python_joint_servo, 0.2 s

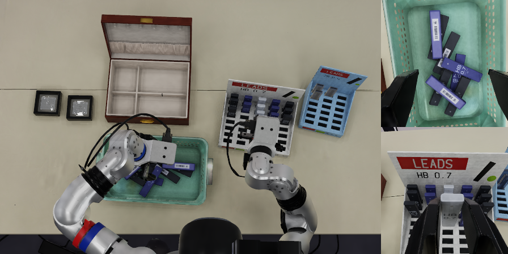R joints -48 -31 10 -23 94 57 -85, 367 -128 184, 90 -10 -43, -11 -99 0, 19. L joints -77 71 -58 -11 -24 38 -79, 265 126 130, -5 -36 -93, -99 11 1, 69. Camera 1 35 1367, 28 1 -96, 3 -100 0
right.servo_j([-0.841, -0.547, 0.178, -0.398, 1.636, 0.994, -1.475])
right.gripper.move(0.019)
left.servo_j([-1.349, 1.243, -1.011, -0.194, -0.426, 0.662, -1.387])
left.gripper.move(0.069)

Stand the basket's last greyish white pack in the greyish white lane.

right.servo_j([-0.803, -0.543, 0.190, -0.403, 1.571, 0.978, -1.421])
right.gripper.move(0.006)
left.servo_j([-1.322, 1.261, -0.991, -0.198, -0.451, 0.686, -1.345])
left.gripper.move(0.034)
